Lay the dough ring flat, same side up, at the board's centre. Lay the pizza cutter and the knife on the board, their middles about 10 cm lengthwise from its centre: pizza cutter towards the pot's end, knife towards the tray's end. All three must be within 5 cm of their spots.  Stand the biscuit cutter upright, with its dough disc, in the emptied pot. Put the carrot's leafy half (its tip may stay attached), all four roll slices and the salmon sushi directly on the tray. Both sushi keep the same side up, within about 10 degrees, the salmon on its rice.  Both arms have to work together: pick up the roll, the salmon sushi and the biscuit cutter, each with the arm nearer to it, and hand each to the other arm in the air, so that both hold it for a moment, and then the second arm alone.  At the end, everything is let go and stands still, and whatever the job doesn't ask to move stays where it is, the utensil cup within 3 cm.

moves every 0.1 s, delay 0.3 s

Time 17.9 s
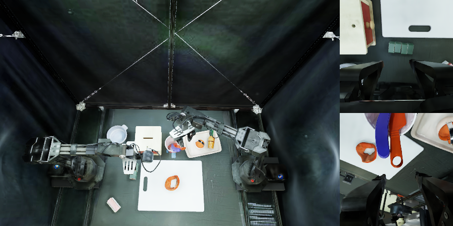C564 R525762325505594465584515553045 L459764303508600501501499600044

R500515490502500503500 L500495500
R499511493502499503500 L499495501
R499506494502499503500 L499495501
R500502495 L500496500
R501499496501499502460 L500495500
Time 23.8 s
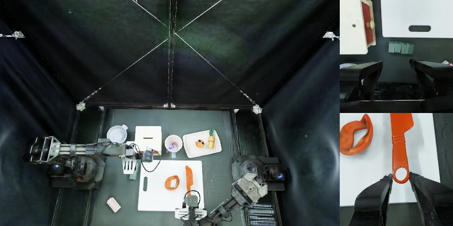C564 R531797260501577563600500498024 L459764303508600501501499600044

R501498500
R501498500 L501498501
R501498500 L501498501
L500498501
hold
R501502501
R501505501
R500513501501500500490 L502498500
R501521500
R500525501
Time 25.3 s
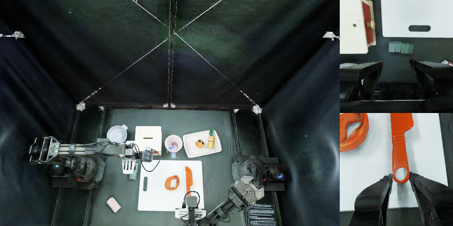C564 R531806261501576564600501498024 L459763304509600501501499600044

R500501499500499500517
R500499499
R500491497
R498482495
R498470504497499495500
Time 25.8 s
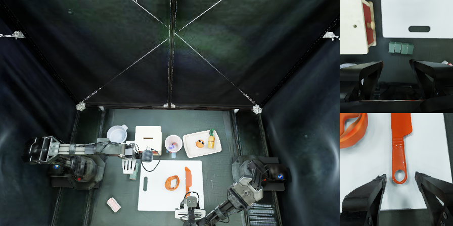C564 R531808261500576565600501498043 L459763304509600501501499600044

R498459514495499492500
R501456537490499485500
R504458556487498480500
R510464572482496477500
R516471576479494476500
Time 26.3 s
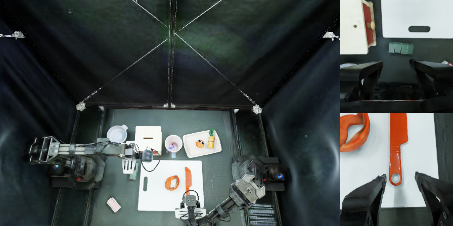C564 R532799263505577563600491502043 L459763304509600500501499600044

R520476577475492480500
R521479576472490483500
R520481575470488489500
R519484574469487493500
R517487573470485499500
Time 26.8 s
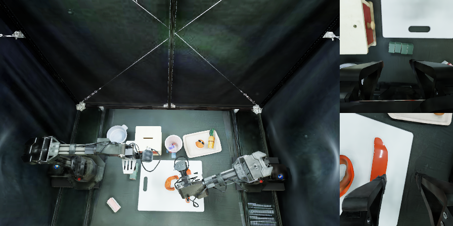C564 R537786293529587540588460523043 L459763304509600500501499600044

R515489573471484504500
R514497568474483508500
R511502564477483512500
R504506551484486514500
R500510540489489513500
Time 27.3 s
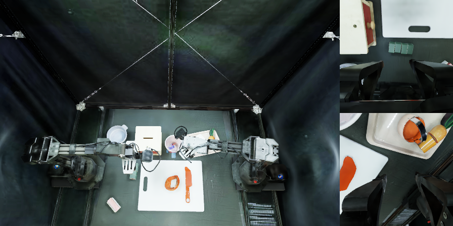C564 R546781328531595502571475566043 L459763304509600500501499600044

R496512523494493510500
R494511512497496507500
R494507505498499504500
R497506501
R498503501
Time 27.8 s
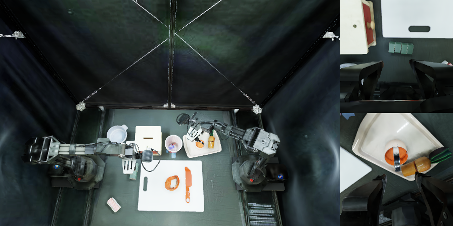C564 R548784343518598490561497579043 L459763304509600500501499600044

R499502502
R498502502
R499502502
R499502502
R498502501
R498502502
R499502502
R499502502
R498502502
R499502502
R498502501
R498502502
R499502502
R499502502
R498502502
R498502502
R499502502
R498502501
R498502501
R499502502
R498502502
R499502502
R499505501 L507496501499495500500
R499508500 L514491501498490500500
R501516499498500501500 L531484502495478501500
R501522499 L544480502493468503500
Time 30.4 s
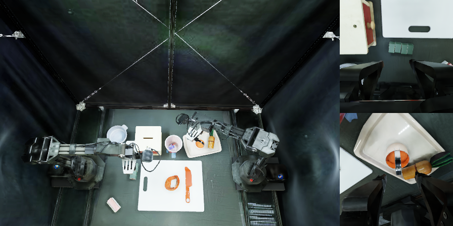C564 R547785343517598489560498580043 L459763304509600500500500600044

R501526498 L559481502491457506500
R501528499499500502500 L568482501490450508500
R501524500 L569487501490450510500
R500520500 L566489501490452510500
R499515500 L553495501492459510500
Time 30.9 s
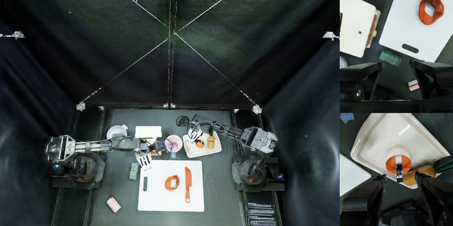C564 R548793342516598489560499580043 L480756304506600494447508585044

R499511500 L542500501494465510500
R499507500499500501460 L527505500496475509500
R499506500499500501460 L518506499497483506500
R500504500499500501470 L509504500498491503500
R499503501499501501490 L503501501499495501500
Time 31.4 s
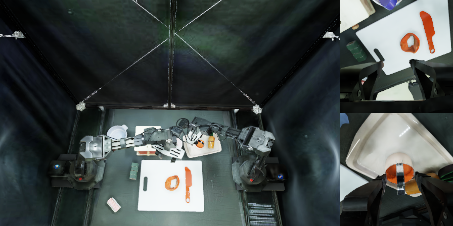C564 R548798342516598489559499580037 L502755304498599484408504540044

R499503500499501501489 L500498500
R499503500499500501489 L499497500
R499502501 L498496500
R499502501 L499497500
R499495499 L498496501
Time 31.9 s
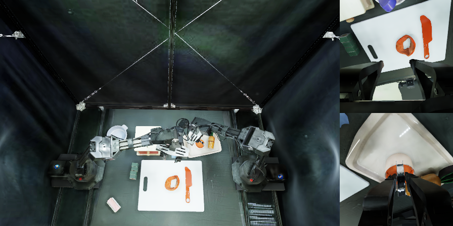C564 R548798342516598489559499581012 L506758304495598481404501528044

R497488496500499502490 L498497500
R501480483499493502490 L498496500
R502471471500488502490 L498496500
R511472450499480501490 L498495500
R520477437498474500490 L498496501
R529486431498468500490 L498496500
R536494431499465500490 L498496500
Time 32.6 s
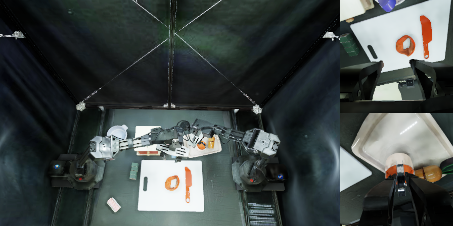C564 R550792336517598490551500586012 L506758304495598481404501528044

R539500433499461499490 L498496500
R538503437499456499490 L498496501
R523501445499452499490 L498496500
R509498452499451500490 L498495500
R482492460499455500490 L498495500
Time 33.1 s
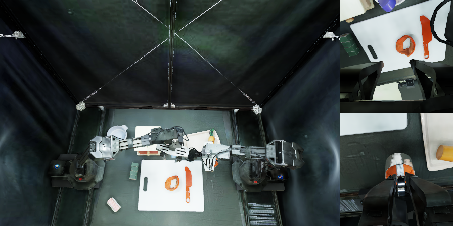C564 R564787307521598499501501600012 L506758304495598481404501528044

R461487464499459500490 L499496501
R438485470499467501490 L499496500
R427486472499472501490 L499496500
R421489477499477501490 L499496500
R419491480499479502490 L499496500
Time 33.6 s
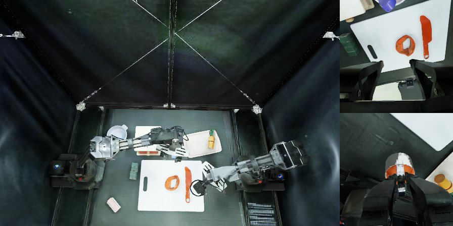C564 R561784288517598512436502577012 L506758304495598481404501528044

R417493487499481502490 L499496500
R416494493499481502490 L499496500
R422491507499483503490 L499496500
R427486521499486503490 L499496500
R446480533500490502490 L498496500
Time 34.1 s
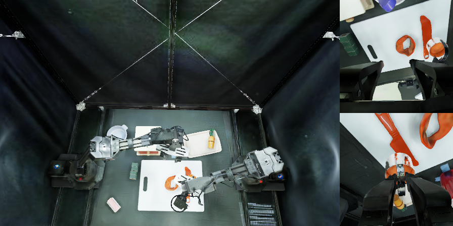C564 R528780280511598517413501549012 L506758304495598481404501528044

R460476538500492502490 L499496500
R478477532500495501490 L499496500
R489480525500497501490 L499496501
R495487513 L499496501
R496492505 L499497500
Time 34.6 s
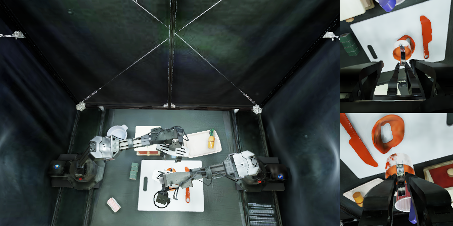C564 R505774289507598519405501530012 L506758304495598481404501528044

R496494501 L499496500
R496494502 L499496500
R495494501 L499496501
R496494501 L499496501
R496494501 L498497500
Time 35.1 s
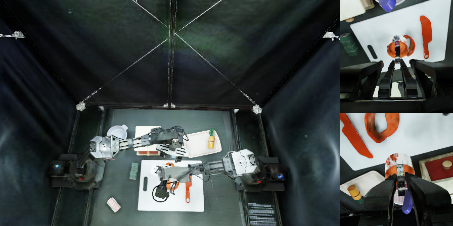C564 R504772294507598520404501528012 L506758304495598481404501528044

R496495501 L499497500
R495494501 L499496500
R496495501 L499496501
R496495500 L499496500
R496495501 L499496500
R496495501 L499496500
R496494500 L499496500
R496495500 L499497500
R496495500 L499496500
R496494502 L499496500
R496495501 L499496500
R496495501 L499496500
R496495501 L499496500
R496494501 L499496500
R496495501 L499496500
R496494500 L499497500
R496495501 L499496500
R496495500 L498496500
R496495500 L498500499501501499500
R496495501 L497502497
R496495501 L497508495
R496494500 L496511492501503497500
R496495501 L498516491501503497500
R496495501 L499518491501503496500
R496495501 L499513492501502497500
R496495501 L500509494501502497500
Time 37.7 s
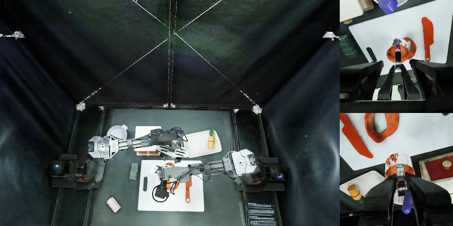C564 R504772294507598520404501528012 L506763304496598482404501528044

R496494501 L498504494
R496495501 L498501495
R496495501 L498497495501502498460
R496495501 L498495496501501498460
R496495501 L498495496501502499470
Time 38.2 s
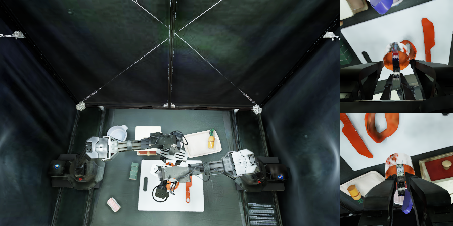C564 R504771294507598520404501528012 L506771302498598483404503528044

R496495501 L498494496500501499489
R496495501 L498494496500502499490
R496494501 L499494496500502498490
R496495501 L499494496
R496494500 L498494495
R496495501498500502533 L498494495
R496494501498500502533 L497494495
R495495501498500502526 L497495496
R496496501499500502507 L498493496
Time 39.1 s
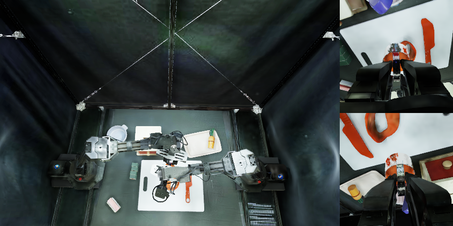C564 R504771294507598520404502528018 L507771302499599483404504528011

R496496501 L498493496
R496497500 L498493495
R496496500 L498493496
R495494499498500502500 L499492497
R494491498498500503500 L499493498
R492484495498500503500 L501493504
R491479492498500503500 L503493510501501498490
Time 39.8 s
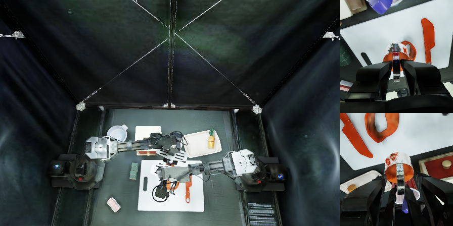C564 R504771294507598520404501528044 L506772302499599483404504528011

R490470489498505504500 L499490522501498499490
R490465486497510504500 L495490534500495500490
R494466491495524504500 L481485544500491500490
R498470496493535504500 L469480549500488500490
R503479508492547503500 L452476548500484500490
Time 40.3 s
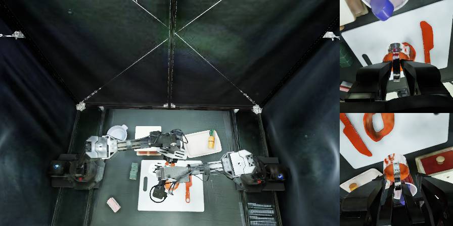C564 R501763293505598520405499532044 L506770306500599483404504528011

R506485519492555502500 L440476547500481500490
R508491529492560500508 L435483546500479500490
R509494534492561499508 L434490546499478500490
R509497539493561498505 L434497547499478501490
R508498543494561498500 L434501547499478501490
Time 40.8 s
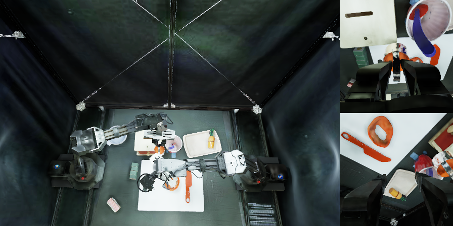C564 R503754295513599506454501589047 L487763329502599483400503502011

R507502547494560496500 L434503545500479500490
R507504551493560495500 L433505543500479500490
R506511549493555493500 L429505535500478500490
R504517546493550493500 L426505528499476501490
R501520532494536494500 L428511513499477501490
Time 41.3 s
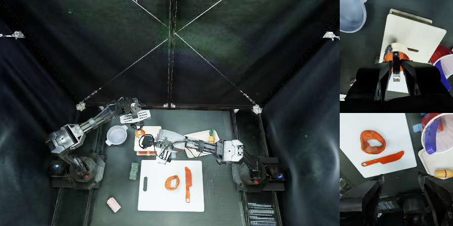C564 R506755311516598487539506592051 L461763349507598484404502472011

R499518522495526497500 L431519502498477501490
R497513510497514499500 L447530494498482501490
R496509504498507501500 L460538491498485500490
R496503502499503502500 L478536492499492500490
R497501501 L489531495499495500490
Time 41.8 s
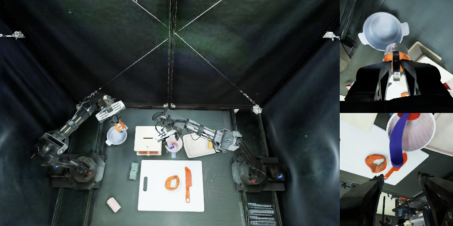C564 R508762327514595472586502551051 L430767358512598487420501440011

R498499501 L496520497
L498513498499500500490
R499499501 L498509498
R499499501 L499507497
R499498501 L498506497
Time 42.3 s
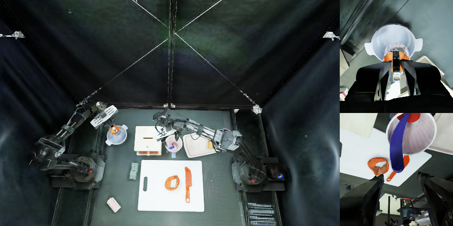C564 R508764327513595471588502548051 L423777357514598489428503431011

R499498501 L499506497
R499497500 L499505497
R499497501 L499506496
R499497501 L498506496
R499496500 L499506496
R498497501 L498506497
R499496501 L498506497
R499496501 L498506496
R499497501 L499506497
R498497501 L498505497
R499496500 L499505497
R499496501 L498506496
R499497501 L499506496
R499496501 L498506497
R499497501 L498505497
R499496501 L498505497
R499497500 L498506496
R498496500 L499506497
R499497500 L499505497
R499496501 L498506496
R499497501 L498506497
R499496501 L499505497
R499499499499500502500 L499508496
R500501497 L499512495497501501490
R501508494498499502500 L499519493496501501490
R501512492498499503500 L499524492496502502490
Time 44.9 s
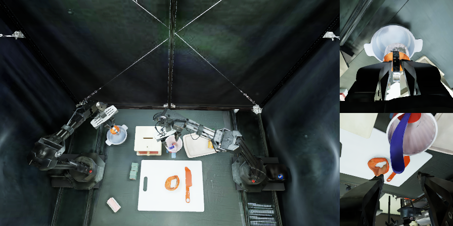C564 R508765327513595471588502547051 L423778357515598490428503431011

R500512491499499505500 L499531492496502502490
R499513490499499505500 L500536491496502502490
R498509492500499505500 L500536492497502501490
R497507493500499505500 L501534493498502501490
R497501494500499504500 L500527495
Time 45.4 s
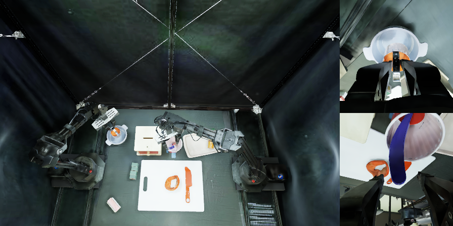C564 R509773325513594468588503547051 L422785356514598488428501431011

R497498496500500504500 L500523495
R498494496500499503460 L500517495
R497493497500499503460 L500514495
R498492498500499503462 L501510494498501500526
R498492497500499503475 L500508494498501500526
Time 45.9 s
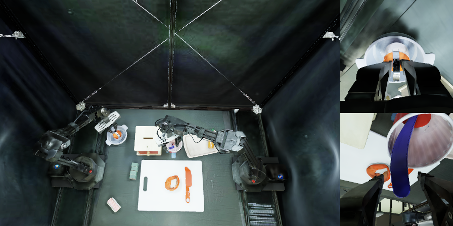C564 R509778324512594468589505546039 L423796356513598488428501431011

R498491498501499503475 L499504494499502501520
R498492497500499503475 L500502495
R497490497500499503490 L501494495499503500500
R497487497500499504490 L503485496500503500500
R497481495501499504490 L510474488500513500500
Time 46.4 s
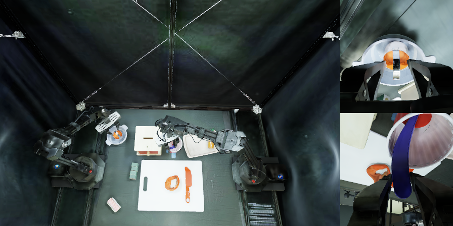C564 R509778323512594468588505546026 L423797356514598488428502431035

R496474492501499504490 L518468479500521501500
R496464490501499504490 L527470459499537502500
R496456489501500505490 L532475444498548502500
R495449489501500506490 L531483430497558503524
R495444488500500506490 L527490424497562504524
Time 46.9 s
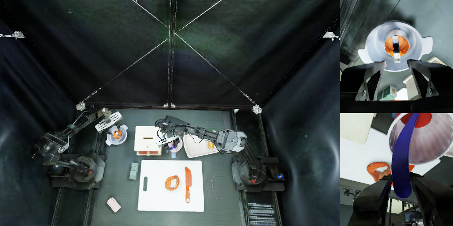C564 R509774322512594468588504547026 L428787350511598485414502448035

R496439488500500506490 L521496420497564504514
R496437487500500505490 L516500420497564504500
R500443488500499504490 L510504420497563504500
R503454489 L506506420497563505500
R505468488499498500490 L502509421497563505500
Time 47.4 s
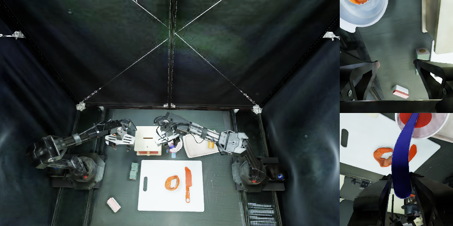C564 R508756318509595469589507545026 L439782321492598481404498529059

R506479487499498498490 L500510421498563505500
R506492477500500495490 L497511422498563505500
R505502468501502493490 L496511422499563505500
R510514455503505491490 L493514425499561506500
R518518447506507490490 L491517427500559506500
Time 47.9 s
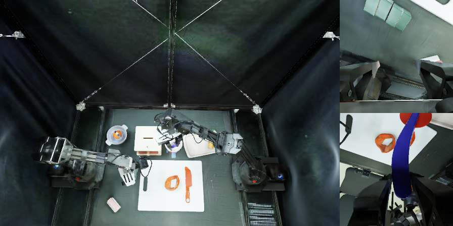C564 R510742314511594469589505546026 L442785286474596494469497595059

R528528447510507490490 L489521439501550506500
R536535450513507490490 L489524449501542504500
R544541457517505492490 L492522468501529503500
R549544462520503493490 L494520481501519502500
R540542471526500498490 L497513491501509501500
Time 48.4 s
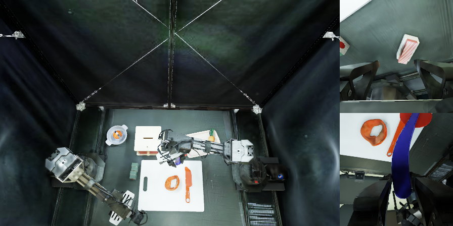C564 R517752295526594476592484536026 L439791255472594518553500585059

R529539478531497502490 L499507495500504500500
R497527484534495509490 L500503498
R471516487534493515490 L499503499
R445510489531493518490 L498502499
R428505487528493520490 L498502499
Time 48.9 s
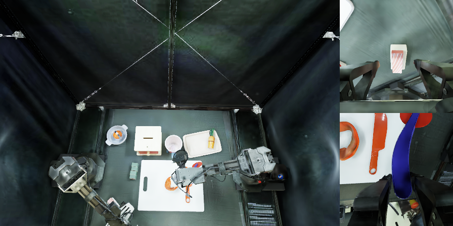C564 R534771280531594511592467522026 L438797249474594524569500572059

R422509485525493520490 L497502500
R423515483522493520490 L498502499
R430524481519492519490 L498502499
R434530482517492519490 L498502500
R445532484513491516490 L498501499
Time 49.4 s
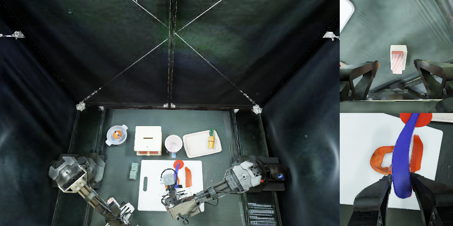C564 R510778274505584553596482520026 L438797248475594524569500572059

R455531487511492513490 L497502499
R469522490507494510490 L497503499
R479515494504495507490 L498502499
R487503496501497505490 L497502500
R491497497500498504490 L498502500
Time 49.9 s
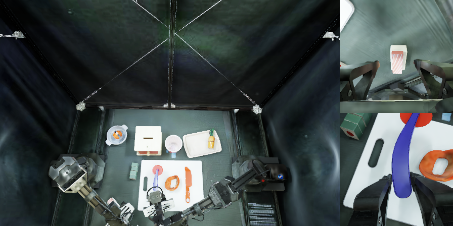C564 R487793268481569569596497529026 L438797248475594524569500572059

R494494498500499503490 L498501499
R495493498 L498501499
R496493498 L498502500
R496493498 L498502499
R496493498 L498502499
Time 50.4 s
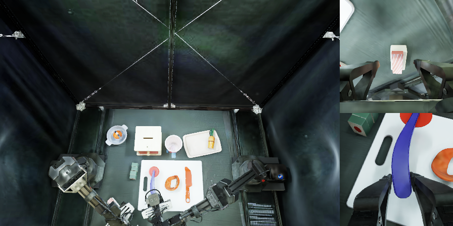C564 R484798267477567570595499532026 L438797248475594524569500572059

R496493498 L498502500
R496493499 L498502499
R497493499 L498502499
R496493498 L498502499
R497493498 L497502499
R497493499 L498502499
R496493498 L498501500
R496492498 L498502500
R497493498 L498501500
R496493498 L497502499
R496493498 L498501500
R496492498 L498502500
R497493499 L498502499
R497493499 L498502500
R496493498 L498502499
R496493499 L498501499
R497493498 L498502499
R496493498 L498502499
R496497497 L496504500501502501500
R497500498 L494506502501502502500
R496509498 L489512504502502503500
R496514497501499502490 L484518507503502504500
R497519497 L482525509503502504500
R498519498 L482528509503501503500
R498513497 L485527508
R498509498 L487524507501501501500
R497502498501499501520 L489519506
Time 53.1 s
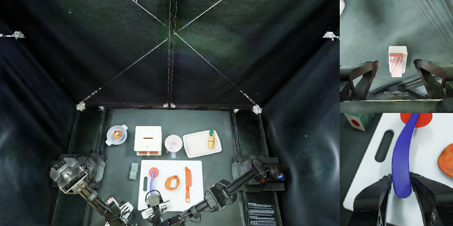C564 R483804267476567570595500532026 L435803250473593525570501572059

R497500499501499501520 L491514505
R497495496500499502517 L492509504501501501460
R497493495 L493506503501501501460
R497483493 L493505503502501502460
R498475492 L493503503502501502464
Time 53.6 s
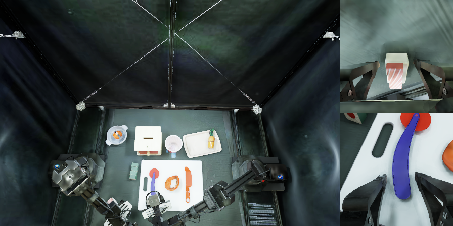C564 R483808267476566571595499532043 L433810251474593525570501571053

R503461500495504502500 L493503503502501502464
R506449509490508501500 L493503502501501502464
R514439531480516500500 L494500502
R523440550473523498500 L496496502
R530441561465529499515 L506488505499505501490
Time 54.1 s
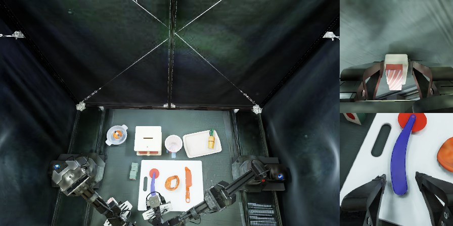C564 R485802265479569569596500529044 L433810252474593525570501571037

R535443560461530500515 L516481507497509500490
R534448545460527502509 L537475513494516498490
R532452533462523504500 L550474519494521497490
R523464519470516506500 L563476526495526496490
R517474510477510506500 L569478530496530496490
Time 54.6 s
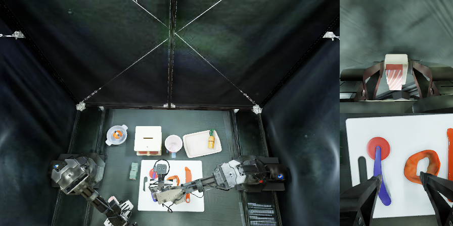C564 R497782285502593536600500493059 L436807253474593525575503566037

R508486502486505505500 L572478531497532496490
R502491499492502504500 L572479531499532496490
R500495498497500503500 L572481531502531496490
R499496499 L573481530504530497490
R499495500 L569480530505527497490
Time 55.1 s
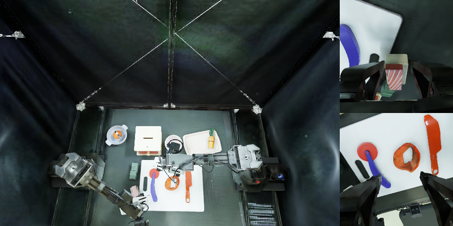C564 R505771293502600500596498472059 L464797265490596526596503526037

R499494501 L565479532506525498490
R499494501 L552480530506518498490
R499494501 L540481527506513499490
R499494501 L524485518504508500490
R500495500 L513490510502505500490
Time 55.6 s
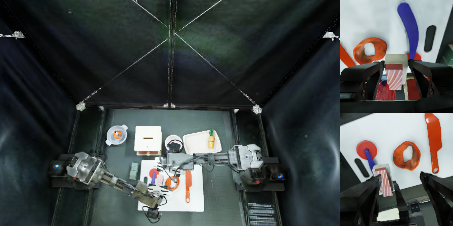C564 R505772292501600498596499472059 L496788280508594532598499480037

R500497500 L506494505
L503497501
L501498500
L501498500
hold
